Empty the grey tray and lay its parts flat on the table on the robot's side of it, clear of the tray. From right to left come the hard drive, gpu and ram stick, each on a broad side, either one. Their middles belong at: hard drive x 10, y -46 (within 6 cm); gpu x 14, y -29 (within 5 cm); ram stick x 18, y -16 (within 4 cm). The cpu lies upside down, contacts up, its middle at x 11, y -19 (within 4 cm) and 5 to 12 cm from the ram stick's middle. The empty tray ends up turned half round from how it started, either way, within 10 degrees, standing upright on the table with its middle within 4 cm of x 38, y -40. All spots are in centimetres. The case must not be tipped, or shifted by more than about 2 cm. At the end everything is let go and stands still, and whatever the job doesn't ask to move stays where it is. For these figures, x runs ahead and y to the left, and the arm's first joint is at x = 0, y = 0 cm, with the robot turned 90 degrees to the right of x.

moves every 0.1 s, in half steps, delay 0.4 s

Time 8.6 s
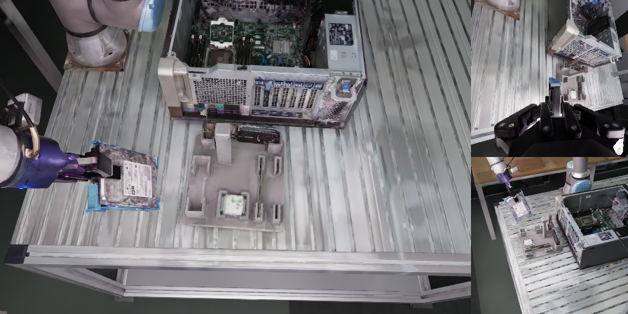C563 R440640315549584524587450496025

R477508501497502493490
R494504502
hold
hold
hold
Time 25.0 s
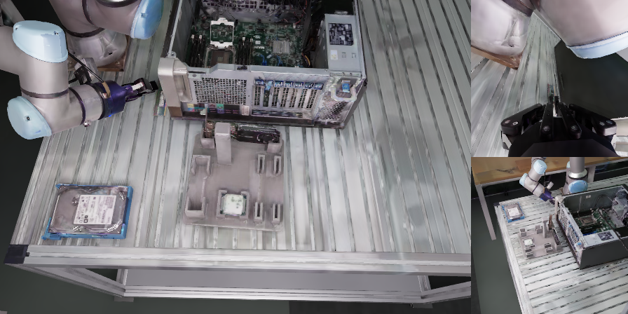C563 R450671392552554566576435493007

R486494501500500500507
R486494501498500501507
R486490501498500501514
R484486502498500501513
R482480503500500500530
R483476500500500500518
R483474500500500500535
R483472500500500500522
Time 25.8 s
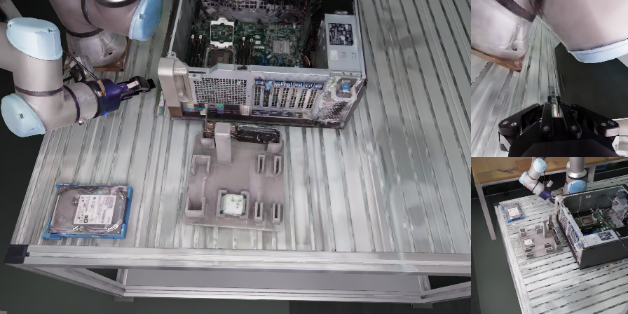C563 R447669392552554566576435493026

R490482502501500502518
R496492500501500502505
hold
hold
hold
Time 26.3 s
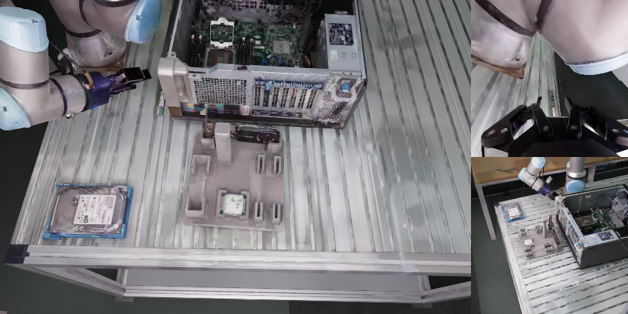C563 R443663393552554566576435492062

hold
R497498497500496500500
R488492485501490504500
R478484466503480507500
R469476443505470513500
R470470424507460517500
R478466406507454519500
R492464391506448521500
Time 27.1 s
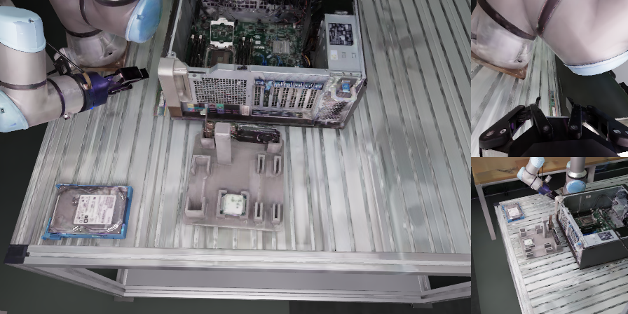C563 R441662390547554569578438496062

R509466380505444524500
R530468374501442525500
R553472376499444526500
R571474384496446523500
R581480400496450523500
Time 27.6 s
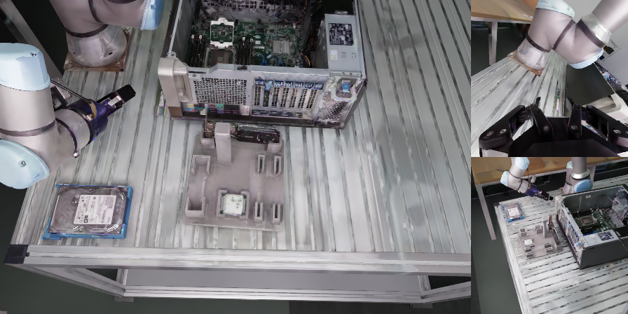C563 R437654368510555583583450524062

R586484417495456519500
R580488436496464517500
R566492455495472510500
R542496475497482508500
R520498490499492503500
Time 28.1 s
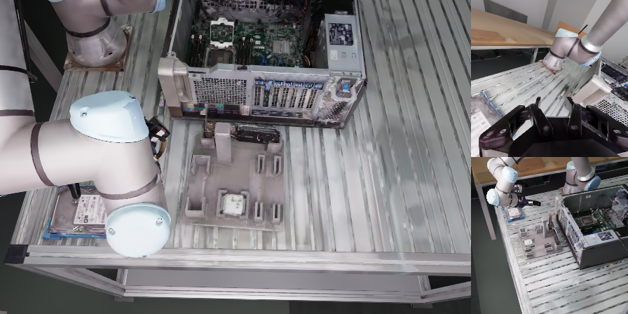C563 R453649342465555576574466558062

R504500499
hold
hold
hold
hold
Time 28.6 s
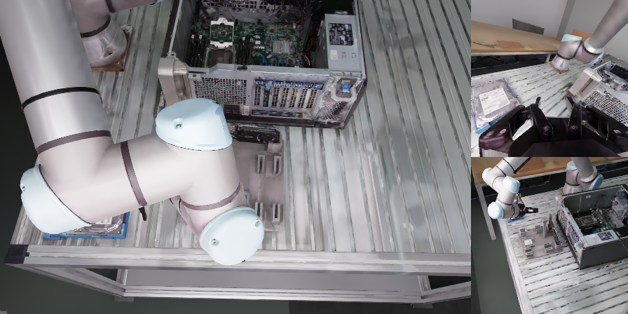C563 R462648336453555569567471569062

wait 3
R512506487497492503500
R546522452492468512500
R599542412483438524500
R653560391478416530500
R690568400472410528500
R691562427473420524500
R644542461480444514500
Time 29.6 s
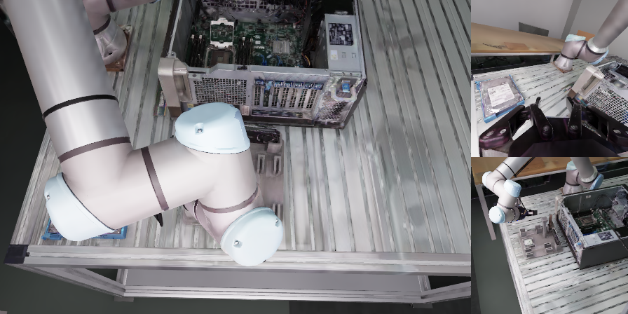C563 R469651329438554557555478580062

R570520486490474508500
R519504499498494501500
hold
hold
hold
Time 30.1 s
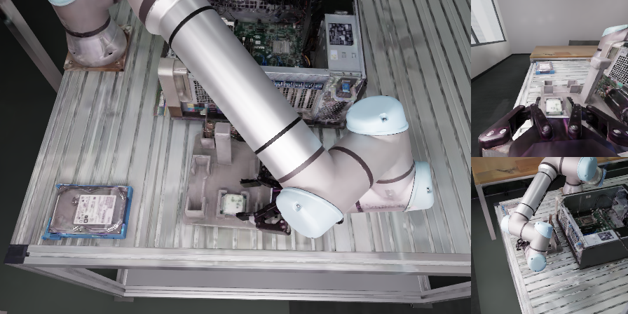C563 R503663313412547507508500600062

hold
R492504501
R482512503
R475518503
R475518503
R477516502
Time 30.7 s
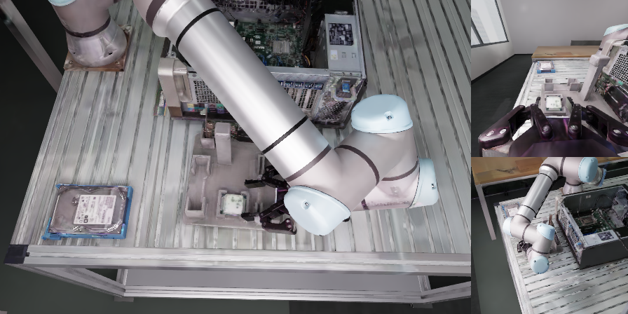C563 R503664314412547507508500600062

R477516502
R484516502
R488516503
R492516501500500500495
R493514498500500500495
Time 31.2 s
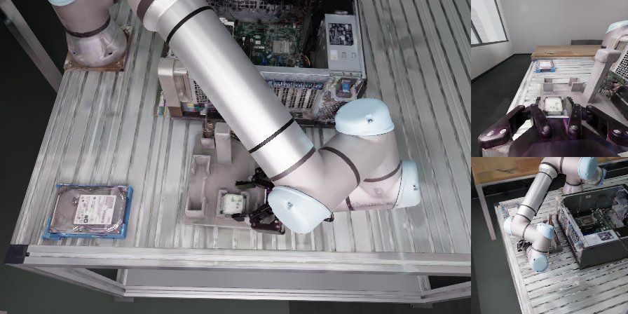C563 R498668315412547507508500600062

R496508500500500500460
R497504499500500500460
R498504501500500500460
R500502500500500500460
R500502500500500500460
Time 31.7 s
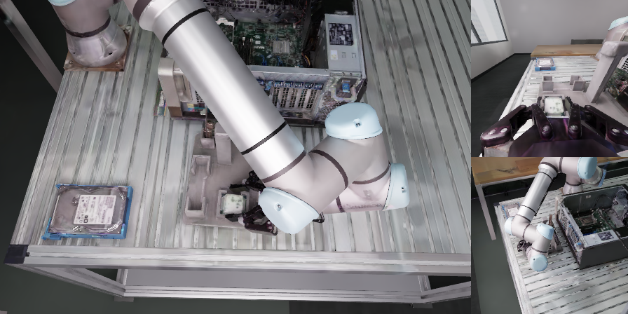C563 R496671315412547507508500600057

R500502500500500500460
hold
hold
hold
hold
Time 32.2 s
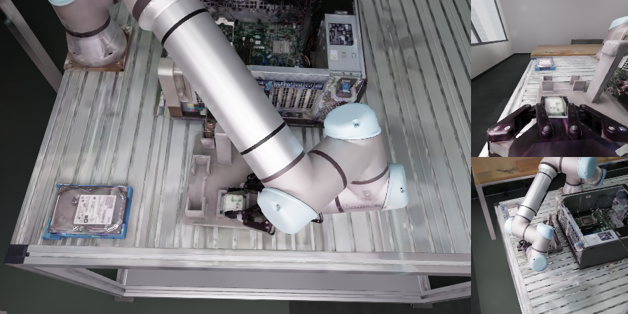C563 R496671315412547507508500600044

R500490500
R500480500
R499470503506500500490
R499466503511500496490
R498468507524498491490
R497468510534498487490
R496470512540498487490
R496470512540498487490
R497470514540498487490
R495470515541498484490
